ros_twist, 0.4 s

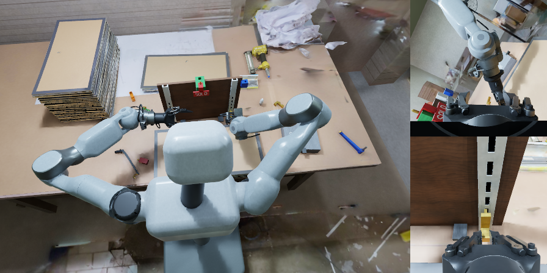R 545 -240 50, 66 1 -75, 3 -100 0, 16. L 428 -11 262, 4 -98 -20, -47 16 -87, 65. Camera -193 -37 1215, 47 -3 -88, -9 -100 -1

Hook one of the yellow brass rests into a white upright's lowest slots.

right_twist: {linear: {x: 0.011, y: -0.002, z: -0.004}, angular: {x: 0.00, y: 0.00, z: 0.00}}
right_gripper: {position: 0.000}
left_twist: {linear: {x: 0.000, y: 0.000, z: 0.000}, angular: {x: 0.00, y: 0.00, z: 0.00}}
left_gripper: {position: 0.065}
